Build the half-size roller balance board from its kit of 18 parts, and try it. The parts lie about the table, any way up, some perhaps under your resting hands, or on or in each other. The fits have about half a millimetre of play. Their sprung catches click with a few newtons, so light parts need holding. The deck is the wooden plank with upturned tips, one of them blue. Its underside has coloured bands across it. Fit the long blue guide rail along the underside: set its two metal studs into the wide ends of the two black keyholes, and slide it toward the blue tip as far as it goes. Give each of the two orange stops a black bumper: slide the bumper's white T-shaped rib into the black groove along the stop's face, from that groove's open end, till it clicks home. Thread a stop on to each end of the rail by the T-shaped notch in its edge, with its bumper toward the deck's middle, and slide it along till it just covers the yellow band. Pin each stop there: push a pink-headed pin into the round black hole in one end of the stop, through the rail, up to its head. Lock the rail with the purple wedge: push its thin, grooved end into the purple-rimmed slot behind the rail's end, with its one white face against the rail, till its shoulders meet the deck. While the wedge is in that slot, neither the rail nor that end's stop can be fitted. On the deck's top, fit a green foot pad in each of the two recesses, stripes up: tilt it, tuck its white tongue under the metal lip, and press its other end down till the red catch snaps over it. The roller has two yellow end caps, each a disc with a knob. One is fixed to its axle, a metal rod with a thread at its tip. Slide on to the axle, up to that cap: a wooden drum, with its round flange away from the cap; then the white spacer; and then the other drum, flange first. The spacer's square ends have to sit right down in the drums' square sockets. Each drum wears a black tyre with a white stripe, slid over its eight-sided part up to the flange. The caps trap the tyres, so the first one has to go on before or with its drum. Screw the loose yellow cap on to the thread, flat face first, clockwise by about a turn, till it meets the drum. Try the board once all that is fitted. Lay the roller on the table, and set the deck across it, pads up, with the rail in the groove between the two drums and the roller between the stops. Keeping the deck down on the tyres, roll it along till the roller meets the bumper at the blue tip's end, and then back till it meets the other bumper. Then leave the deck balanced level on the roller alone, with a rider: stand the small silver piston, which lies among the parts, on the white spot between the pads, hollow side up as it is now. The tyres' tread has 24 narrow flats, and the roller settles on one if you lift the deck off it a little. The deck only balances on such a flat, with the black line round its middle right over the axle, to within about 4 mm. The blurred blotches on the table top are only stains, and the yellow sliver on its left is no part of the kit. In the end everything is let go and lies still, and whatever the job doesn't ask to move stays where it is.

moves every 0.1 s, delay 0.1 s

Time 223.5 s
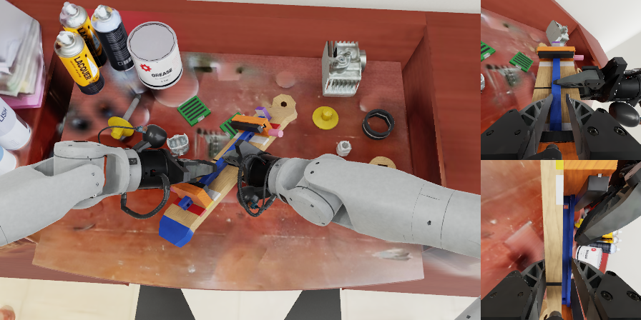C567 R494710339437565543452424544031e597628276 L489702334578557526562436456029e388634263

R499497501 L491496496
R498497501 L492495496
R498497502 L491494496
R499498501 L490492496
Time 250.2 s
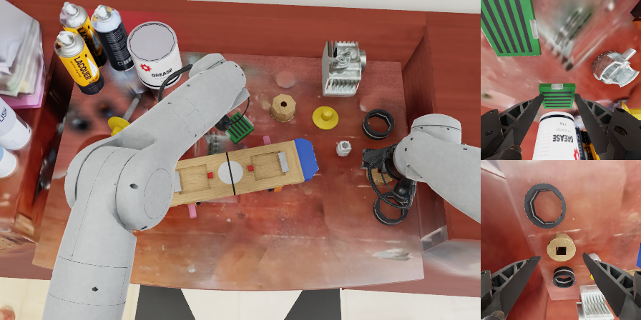C567 R584724341504596526401500516081e601614263 L476732383474591532421498439060e464632300

L505482493496522501490e480477496
L510479487495526500490e476472494
L513475483494526500490e475472492
L514474483495525499490e477475491
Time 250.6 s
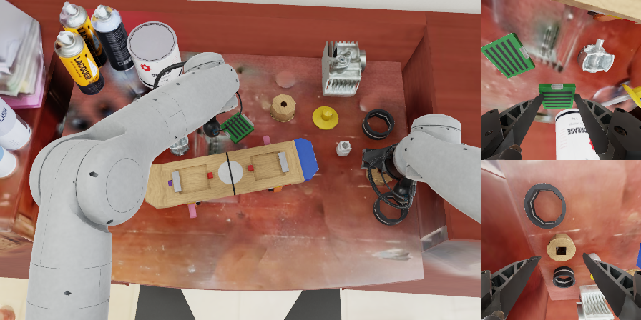C567 R584724341504596526401500516081e601614263 L479725377484593532404492475060e456622298

L513478486497520499490e482480492
L507485490498512500490e489488494
L505493496499505500490e495495497
L501498500
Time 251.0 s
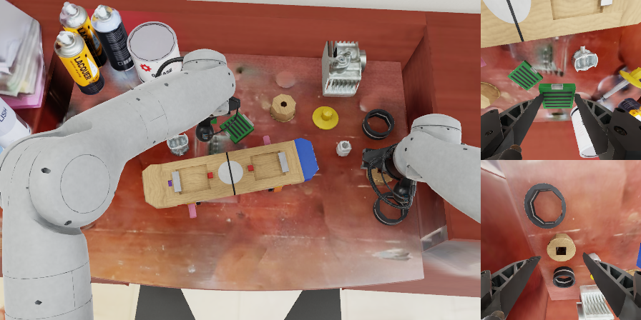C567 R584724341504596526401500516081e601614263 L482719372490595531401491495060e450617296

hold
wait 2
L501500501501501500490e499499500
L505499504502504499490e500499499
L512497508504508498490e502498499
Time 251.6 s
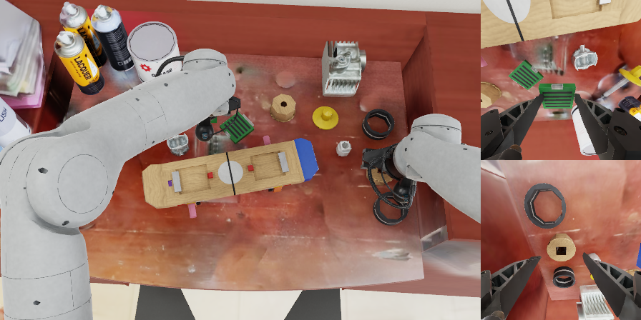C567 R584724341504596526401500516081e601614263 L484719373492594532400492498060e450616296

L517495511506511499490e504497499
L522494511506515499490e505497499
L528494509506519498490e506496498
L531494506506521498490e506495498
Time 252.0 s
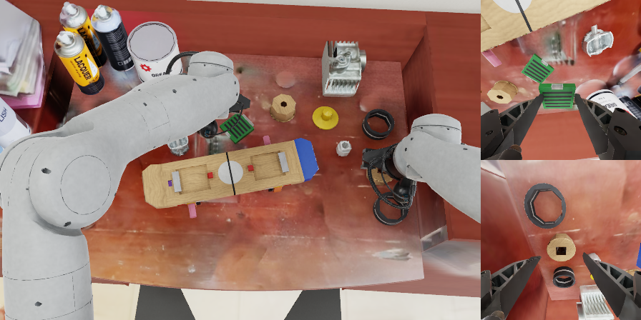C567 R584724341504596526401500516081e601614263 L491717377501592540401494515060e451615296

L534494501505524499490e507495498
L536495495504526500490e508495497
L535498487502527501490e508494497
L533501480500528501490e508494497
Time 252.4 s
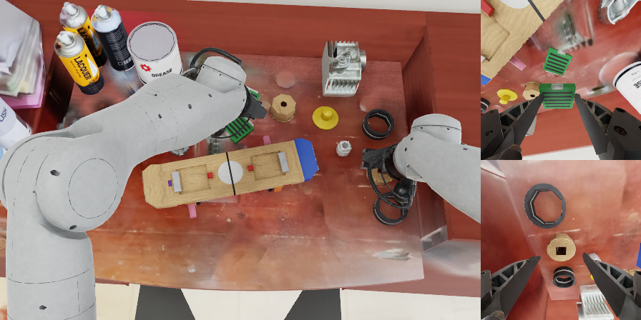C567 R584724341504596526401500516081e601614263 L506715376518589542413494549060e454614295

L528503474498529503490e508494497
L521505469496528504490e508494497
L515507465495526505490e508495497
L507508464494524506490e507495497
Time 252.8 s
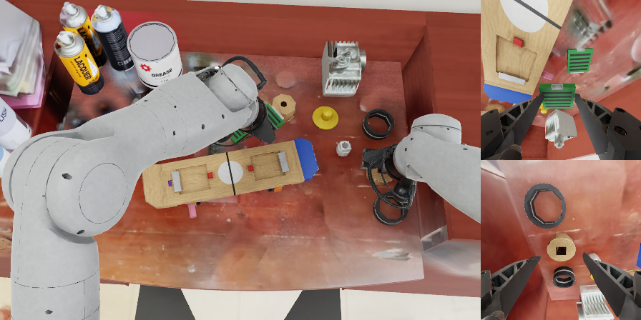C567 R584724341504596526401500516081e601614263 L516717364530591528442494581060e457612293

L502508464493522507490e507496497
L497507468493519507490e507496497
L494507471494516507490e506497497
L492505477495512506490e504497498
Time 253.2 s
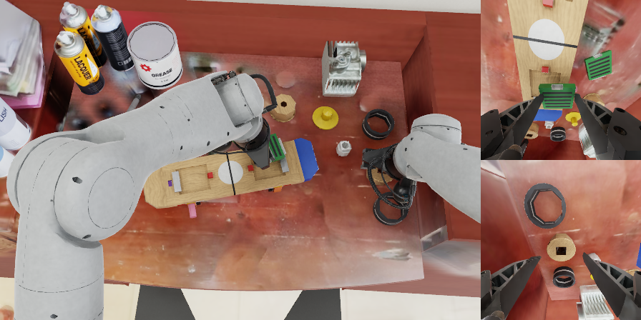C567 R584724341504596526401500516081e601614263 L516720349526596510470498595060e459610292

L494503482496509505490e503498498
L496501491498505503490e502499499
L499500496e502499499
hold
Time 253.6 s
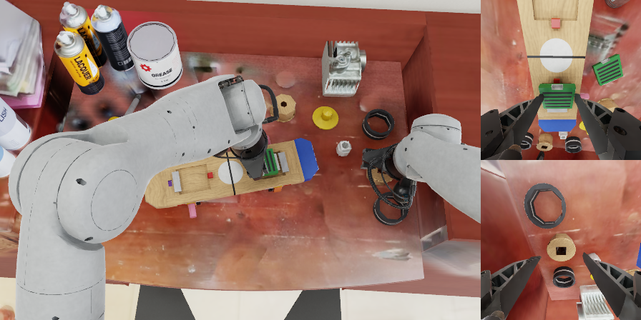C567 R584724341504596526401500516081e601614263 L513721344521598503480501598060e460609292

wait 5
L501501500
L502502500
L502502500500500499490
L502501500
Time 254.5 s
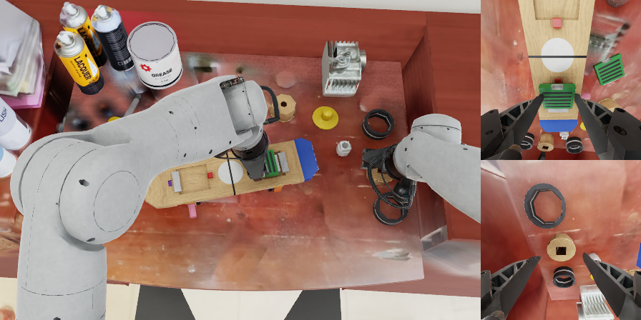C567 R584724341504596526401500516081e601614263 L514722343521598503481501598060e461609292

hold
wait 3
L500502500
L500504500
L500503500
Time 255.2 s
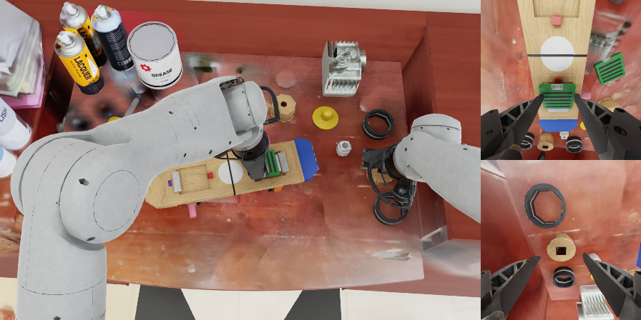C567 R584724341504596526401500516081e601614263 L514722343522597503481501598060e460610292

L500503500
L500503501
L500503501
L500502501
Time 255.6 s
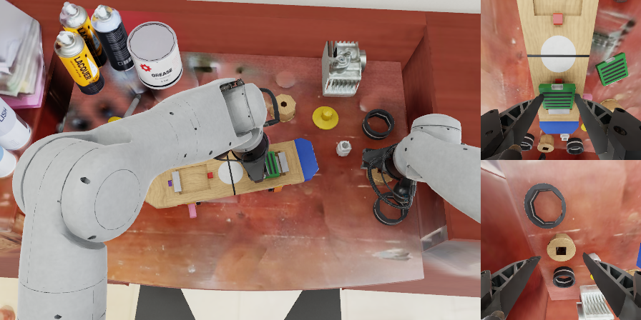C567 R584724341504596526401500516081e601614263 L514723343522597503481502598060e460611292

L501502501
L502502501
L502502501501500499490
L502501500
L502501500
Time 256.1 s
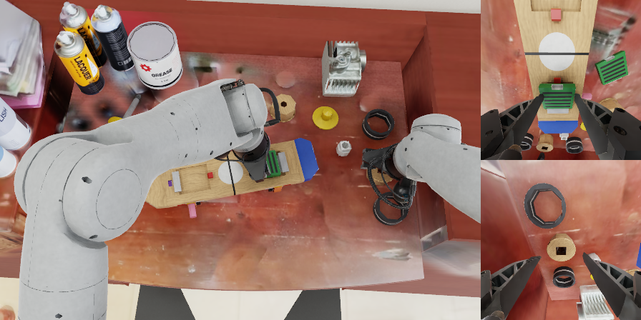C567 R584724341504596526401500516081e601614263 L515724344523597504480501598060e461611292

L503500500
L504501500
L503501500
hold
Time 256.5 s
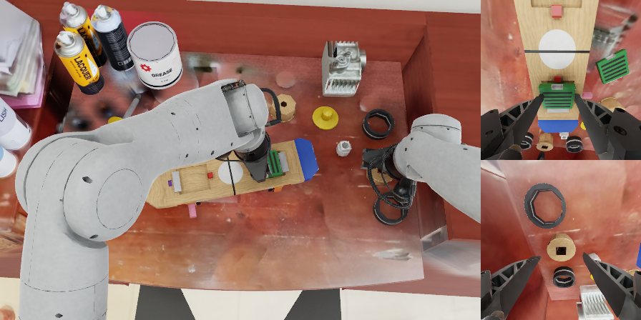C567 R584724341504596526401500516081e601614263 L516724344523597504480501598060e461611293

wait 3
L500502500501500497490
L500503500501500494490
L498503499501500493490
L498503499502500493490
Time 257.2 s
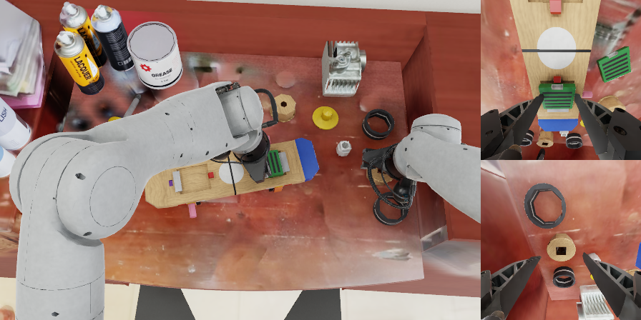C567 R584724341504596526401500516081e601614263 L516725344529596505481501598060e458611293

L498502499501500496490
L498502499500500497490
L499502500501500497490
L498503500501500496490
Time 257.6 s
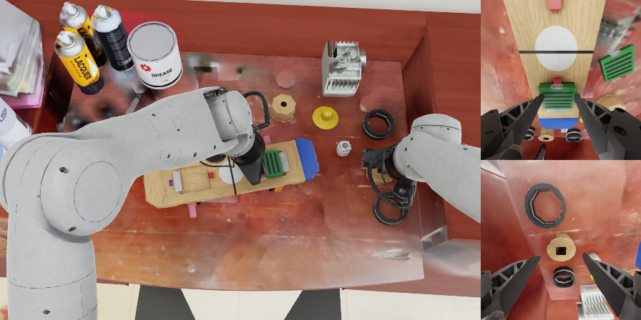C567 R584724341504596526401500516081e601614263 L516725344535593506481500598060e454612294

L498503500501500496490
L498504499501500496490
L498504499501500496490
L498503500
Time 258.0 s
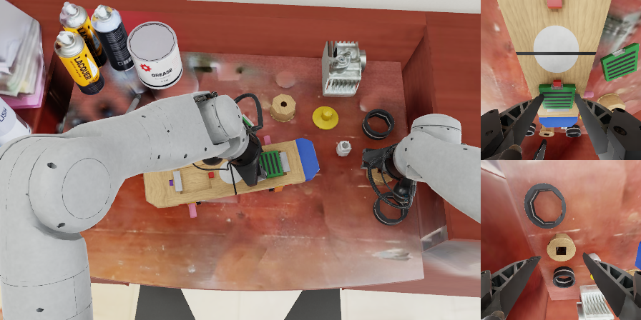C567 R584724341504596526401500516081e601614263 L516726344541591508481500598060e451612294

L498503499
L498503499
L498500499
L497497499499500501490
L498497499
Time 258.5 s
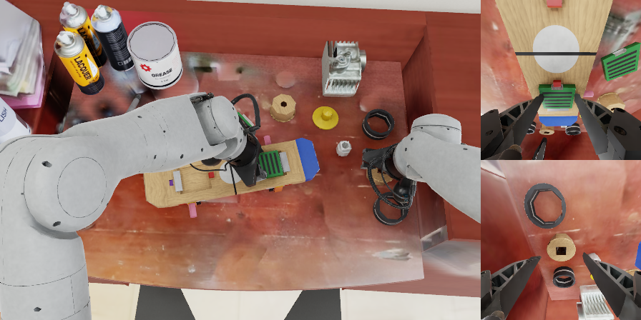C567 R584724341504596526401500516081e601614263 L516726344542590508481501598060e450613294

L499498500
hold
hold
hold
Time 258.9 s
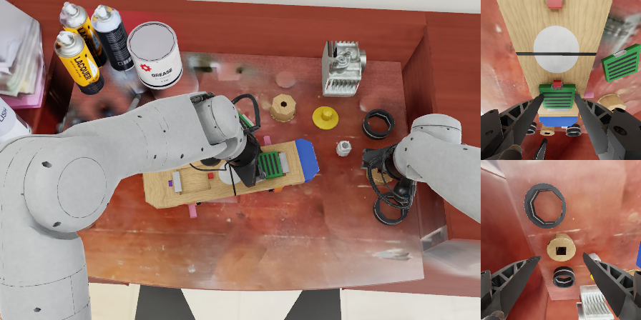C567 R584724341504596526401500516081e601614263 L516726343541591507481501598060e450612294

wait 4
L499500501
L499501501
L500502501
L500502501
L500502501501500500514
L500502500501500500512
L499502500500500500509
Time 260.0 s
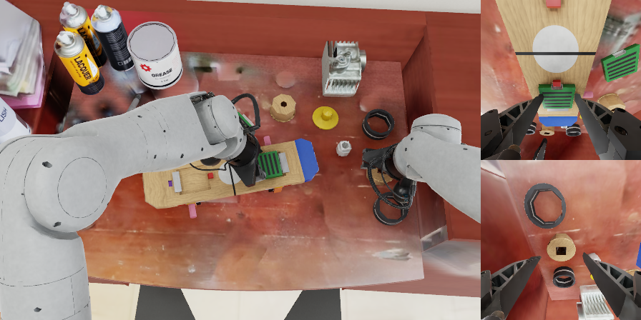C567 R584724341504596526401500516081e601614263 L516726344541591507481501598065e450612294

L499501499
hold
hold
L497496499
L495491498
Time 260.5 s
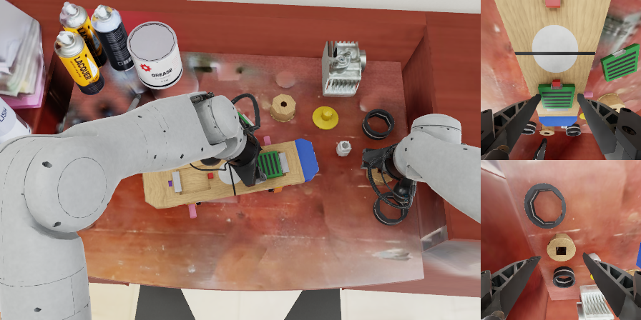C567 R584724341504596526401500516081e601614263 L516726343542591507481501598070e450612294

L493487499
L493487498
L493487499
L495492499500499500506
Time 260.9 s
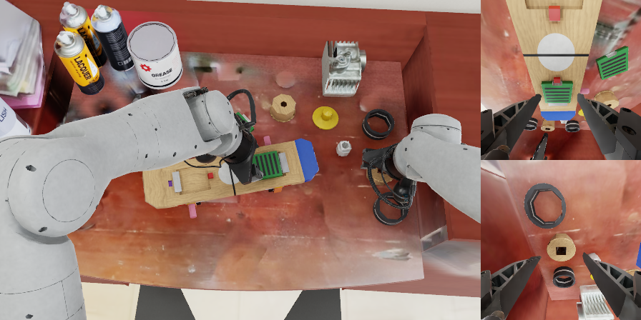C567 R584724341504596526401500516081e601614263 L513720343542591507481501598070e448609292

L498496500500499500506
hold
hold
hold
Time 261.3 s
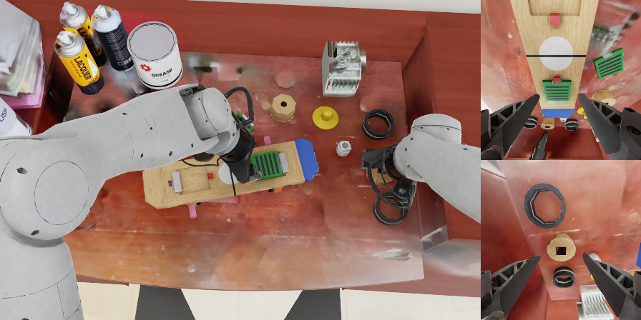C567 R584724341504596526401500516081e601614263 L513719343541591508481501598075e448608291

hold
L494502507499497502500e503502501
L481506526498487506500e509506505
L468508545497477510500e516512508
L463506552496473512500e520517510
L468502547496473510500e521519510
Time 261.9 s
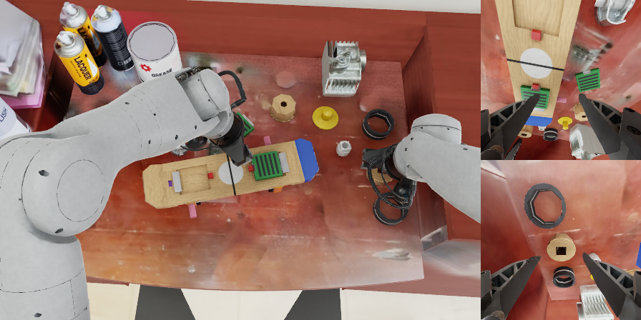C567 R584724341504596526401500516081e601614263 L503720356529595512457502590075e452610293

L478499535497478506500e519517508
L488499521498487504500e513511505
L496500509500495502500e506506502
hold
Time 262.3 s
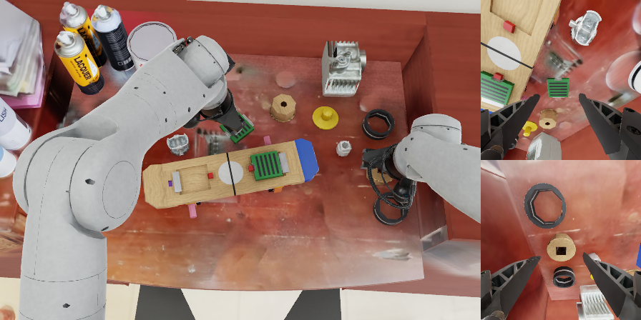C567 R584724341504596526401500516081e601614263 L496719368517597515435500576075e458616295

hold
hold
hold
L501511501e505508503
L505529504e514521507
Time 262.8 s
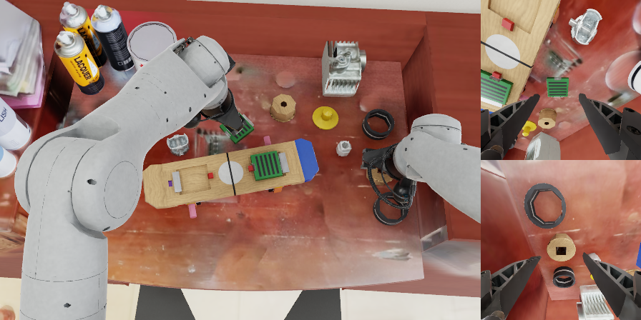C567 R584724341504596526401500516081e601614263 L496720369517597515434500575075e459617296

L505535504e516525508
L503522500e509516505
L501506499
hold
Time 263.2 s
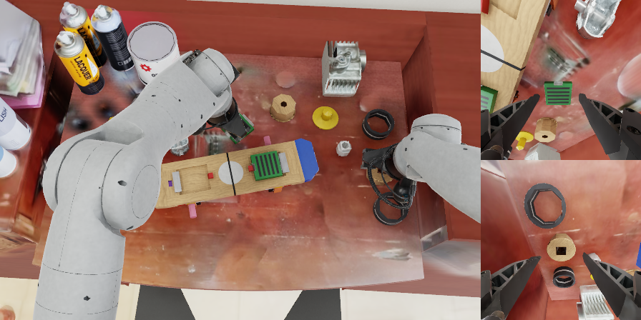C567 R584724341504596526401500516081e601614263 L497730370517597515434500575075e463623298

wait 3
L501505502
L503510504
L504513503
L503513502
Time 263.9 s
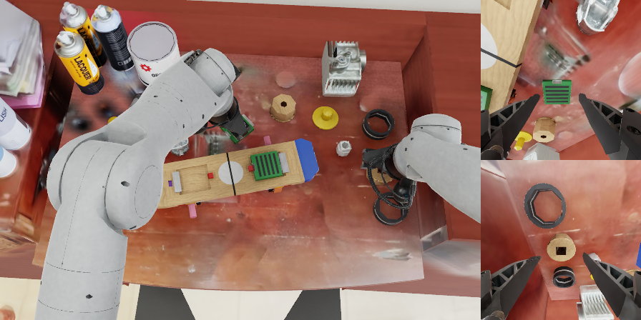C567 R584724341504596526401500516081e601614263 L498731371517597516434500575075e463625298

L502509501
L501508500
L501508500
L501509500
